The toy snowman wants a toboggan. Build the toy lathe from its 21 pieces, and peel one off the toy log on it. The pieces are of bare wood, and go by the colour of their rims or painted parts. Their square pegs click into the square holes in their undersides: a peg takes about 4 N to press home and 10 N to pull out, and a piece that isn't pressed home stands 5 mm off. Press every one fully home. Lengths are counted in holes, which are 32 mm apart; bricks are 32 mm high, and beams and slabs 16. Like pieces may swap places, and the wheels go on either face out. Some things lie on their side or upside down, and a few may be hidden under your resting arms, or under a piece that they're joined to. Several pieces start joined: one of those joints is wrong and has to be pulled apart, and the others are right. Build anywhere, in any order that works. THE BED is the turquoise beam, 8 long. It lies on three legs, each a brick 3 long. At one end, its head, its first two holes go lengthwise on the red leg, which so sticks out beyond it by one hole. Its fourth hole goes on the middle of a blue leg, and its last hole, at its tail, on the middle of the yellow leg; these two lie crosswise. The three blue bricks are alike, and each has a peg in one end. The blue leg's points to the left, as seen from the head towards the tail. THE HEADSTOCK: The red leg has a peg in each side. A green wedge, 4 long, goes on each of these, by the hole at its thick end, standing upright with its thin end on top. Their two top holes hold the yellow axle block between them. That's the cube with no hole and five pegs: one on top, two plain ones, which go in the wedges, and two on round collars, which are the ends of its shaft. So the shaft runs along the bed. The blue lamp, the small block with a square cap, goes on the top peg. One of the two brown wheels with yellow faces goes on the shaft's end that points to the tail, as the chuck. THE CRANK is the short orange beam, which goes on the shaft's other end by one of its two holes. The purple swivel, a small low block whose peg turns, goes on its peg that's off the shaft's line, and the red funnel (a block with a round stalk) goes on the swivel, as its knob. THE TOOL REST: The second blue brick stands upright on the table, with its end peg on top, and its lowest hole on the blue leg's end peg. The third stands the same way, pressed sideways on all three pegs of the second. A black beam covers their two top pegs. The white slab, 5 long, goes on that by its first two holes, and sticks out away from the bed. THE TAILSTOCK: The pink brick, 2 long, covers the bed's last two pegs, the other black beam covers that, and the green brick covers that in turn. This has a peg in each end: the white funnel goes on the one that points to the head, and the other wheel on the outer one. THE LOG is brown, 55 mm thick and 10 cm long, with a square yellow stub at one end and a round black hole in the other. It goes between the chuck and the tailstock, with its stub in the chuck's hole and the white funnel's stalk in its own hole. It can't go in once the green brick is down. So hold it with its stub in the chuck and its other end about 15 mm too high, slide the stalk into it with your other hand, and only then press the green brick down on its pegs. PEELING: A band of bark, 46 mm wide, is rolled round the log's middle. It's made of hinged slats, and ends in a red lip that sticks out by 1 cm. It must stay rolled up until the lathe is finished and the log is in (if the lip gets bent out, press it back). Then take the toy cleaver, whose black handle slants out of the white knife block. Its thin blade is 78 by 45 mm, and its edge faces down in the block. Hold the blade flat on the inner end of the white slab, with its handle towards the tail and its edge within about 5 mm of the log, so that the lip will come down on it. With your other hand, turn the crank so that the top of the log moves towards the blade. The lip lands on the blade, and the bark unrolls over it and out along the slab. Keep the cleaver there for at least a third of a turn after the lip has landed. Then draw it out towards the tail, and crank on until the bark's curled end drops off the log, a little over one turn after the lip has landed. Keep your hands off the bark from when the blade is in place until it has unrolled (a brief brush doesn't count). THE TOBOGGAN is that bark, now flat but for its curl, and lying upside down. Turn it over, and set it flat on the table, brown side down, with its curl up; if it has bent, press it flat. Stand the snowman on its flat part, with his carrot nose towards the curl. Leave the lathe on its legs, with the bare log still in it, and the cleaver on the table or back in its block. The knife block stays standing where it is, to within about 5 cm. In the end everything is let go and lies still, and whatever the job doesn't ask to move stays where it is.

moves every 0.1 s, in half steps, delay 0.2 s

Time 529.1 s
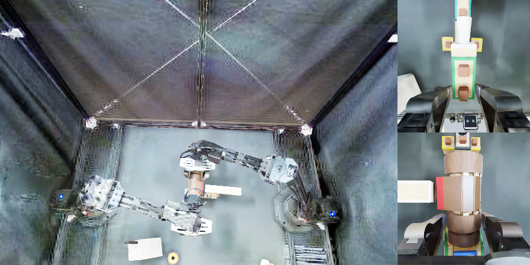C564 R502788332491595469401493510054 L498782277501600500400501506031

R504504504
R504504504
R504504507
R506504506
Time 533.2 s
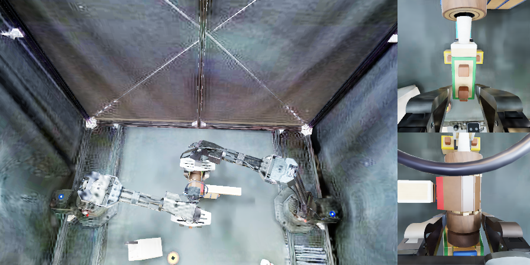C564 R502789332490595469401492509054 L497783285500600500400501509031

R503502506
R504502504
R504504504
R504502504
R504502504
R504504504
R504502504
R504504504
R504502504
R504504504
R504502504
R503502506
R503502506 L501500504
R503502506 L503502511
R504502504 L504502516
R504502504 L504500518501498501490
R504504504 L504502513
R503502506 L504504507
R504504504 L504506507
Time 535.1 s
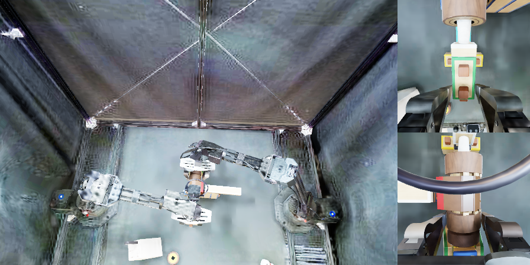C564 R502789332490595469401492509054 L498783287500600500400500509031

R504502504 L504506507
R504502504 L503508509
R504502504 L504510510
R504502504 L504512510
R504502504 L503514511
R503502506 L501514510
R504502504 L501516510
R504502504 L500516508
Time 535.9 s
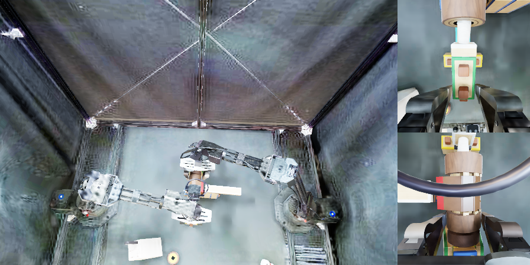C564 R502789332490595469401492509054 L498783287501600500400501509031

R503502506 L500514508
R504502504 L500514506
R504502504 L499514504
R504502504 L499514504
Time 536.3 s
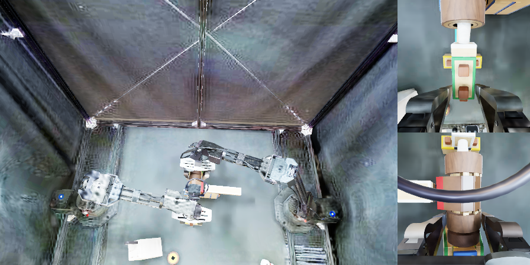C564 R502789332490595469401492509054 L498783288501600500400501509031

R504502507 L499514504
R504502504 L499512504
R504502504 L499512504
R504502504 L499512504
R504504504 L500510503
R504502504 L500512503
R504502504 L499512501
R504502504 L500512503
R504502504 L500512503
R504502504 L499512504
R504502504 L500512503
R504502504 L501512504
R504502504 L500512503
R503502506 L500510503
R503502506 L500512503
R504502504 L499510501
R504502504 L500512503
R504502504 L500512503
R504504504 L497512503
R503502506 L500510503
R503502506 L497506500
R504502504 L496500496
R504502504 L496498496
R504502504 L496500499
R504502504 L500500503
R503502506 L500500506
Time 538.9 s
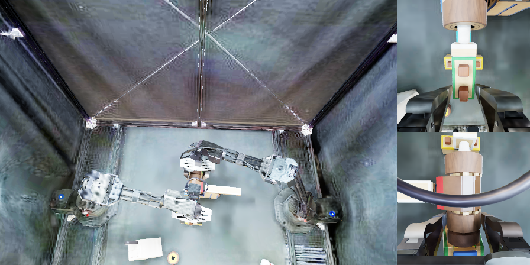C564 R502789332490595469401492509054 L498784288500600500400500509031

R504502504 L501500510
R504502504 L503500514
R504502504 L503500517
R504502504 L501500516
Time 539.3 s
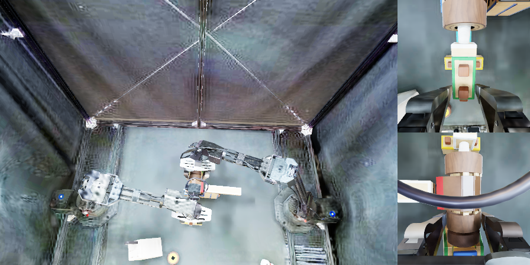C564 R502789332490595469401492509054 L498784288500600500400500510031

R504502504 L501500513
R503502506 L500500511
R503502506 L501500513
R504502504 L501500513
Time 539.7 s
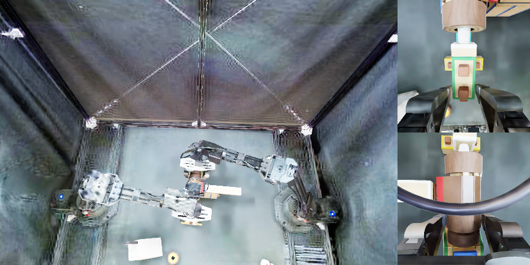C564 R502789332490595469401492509054 L498784289500600500400500510031

R504502504 L501500510
R504502504 L501500510
R504502504 L501500510
R504504504 L501500510
R504502504 L500500508
R504502504 L501500510
R504502504 L500500508
R504504504 L500500508
R504504504 L501500507
R504504504 L500500508
R504504504 L500500506
R504502504 L500500506
R504502504 L500500506
R504502504 L501500507
R504504504 L501500504
R504504504 L501500504
R503502503 L501500504
R504504504
R504502504 L499500504
R503502503
R504502504499500499514
R503502503500500500508
R503502506500500500506
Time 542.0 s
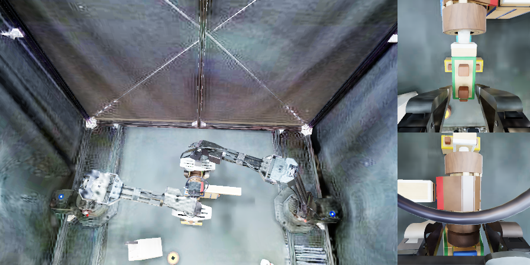C564 R502789332489595469401492509054 L498784290500600500400500509031

hold
R499500490
R497498489
R499486496
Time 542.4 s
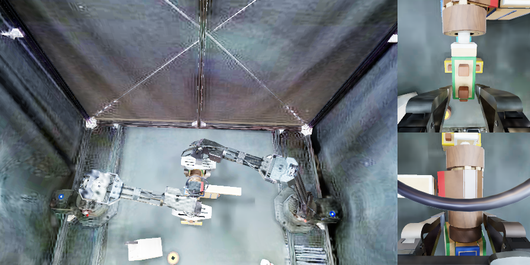C564 R503789334489595470401492510060 L498784291500600501400500509031

R500472497
R501448507
R500428514
R497404514 L500498494
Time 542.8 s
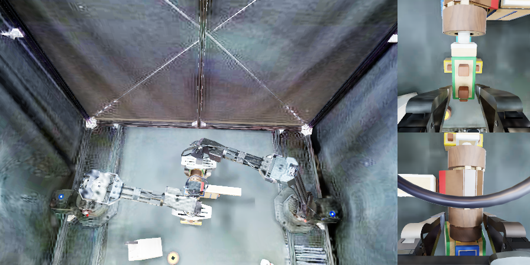C564 R503788334491595469401493510060 L498784291500600501400500509031

R493388513 L501498496
R490378504 L501498496
R492378497500500503500 L500498494
R504376482501492504500 L500498497
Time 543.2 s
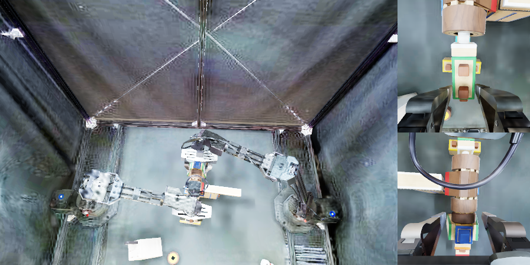C564 R504774338491595469401493510060 L498784291500600501400500509031

R517376469504484507500 L501498496
R536378448511468514500 L501498496
R551380427517454520500 L500498494
R563396413521442524500 L501498496
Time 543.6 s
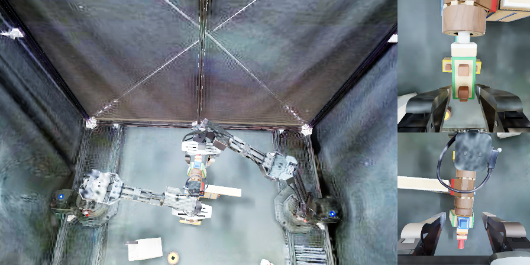C564 R506755337491595470400492504060 L498784291500600501400500509031

R570424411521440521500 L501498496
R575446420520440520500 L501498496
R578456426520442520500 L500498497
R584470431521440519500 L501498496
